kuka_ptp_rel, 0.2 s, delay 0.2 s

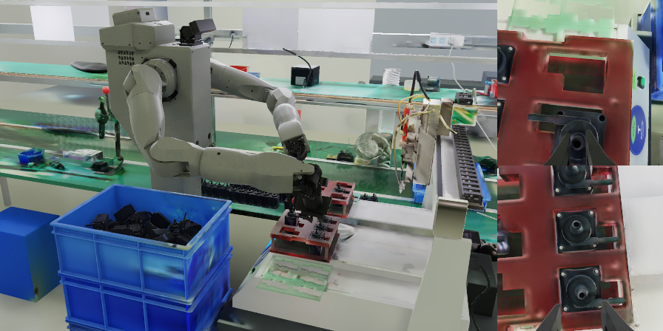R joints -54 -49 53 63 -6 -8 80, 702 -350 330, 4 49 -87, 100 -7 1, 28. L joints 73 9 -94 -73 54 39 23, 599 -269 320, 10 -60 -79, -99 -11 -4, 11. Camera 972 -1714 1017, -33 88 -34, 94 35 0

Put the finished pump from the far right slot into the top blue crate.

R: GRIP(27.8)
L: PTP_REL {A1 -0.70, A2 -0.16, A3 0.50, A4 0.52, A5 -1.22, A6 -0.09, A7 0.52}
L: GRIP(0.0)
